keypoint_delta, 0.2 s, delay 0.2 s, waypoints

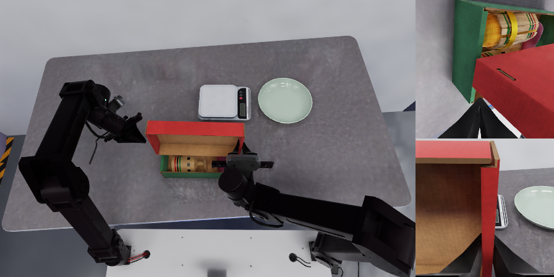R 60 720 300, 1 27 96, 100 4 -2, 8. L -246 733 324, 61 77 -18, 79 -60 12, 0. Camera 878, -5 91 41, 100 5 0

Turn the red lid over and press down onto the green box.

R499506501510496502494496502 L499500501
